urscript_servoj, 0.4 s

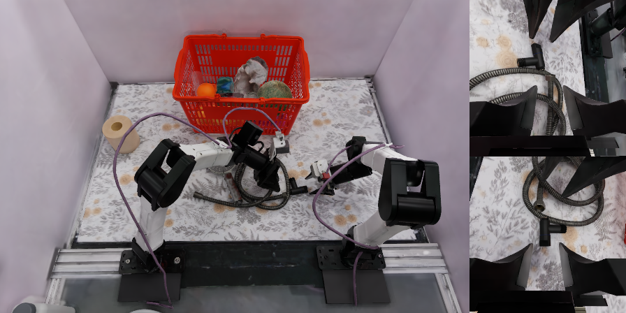R joints -6 90 44 -54 -56 -116, 227 -209 58, -1 83 -56, 97 15 20, 47. L joints -44 116 73 -9 53 13, 232 -97 72, -28 -83 -48, -89 4 45, 48. Camera -185 28 947, 51 1 -86, -1 -100 -3
servoj([-0.1125, 1.5785, 0.7712, -0.9505, -0.9717, -2.0317]) # right
rq_move(120) # right
servoj([-0.7670, 2.0292, 1.2787, -0.1591, 0.9198, 0.2344]) # left
rq_move(117) # left

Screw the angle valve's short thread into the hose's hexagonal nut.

servoj([-0.0540, 1.6278, 0.7067, -0.7682, -0.9740, -1.9607]) # right
rq_move(150) # right
servoj([-0.7997, 2.1234, 1.2762, -0.0593, 0.9669, 0.1983]) # left
rq_move(152) # left
